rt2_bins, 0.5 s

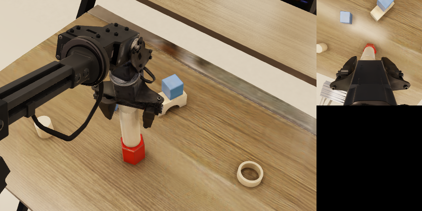R 287 79 124, 10 7 -99, 40 -91 -3, 49. Camera 33 -175 585, 49 39 -78, 62 -79 0

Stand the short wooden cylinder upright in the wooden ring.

0 110 177 143 126 131 156 0
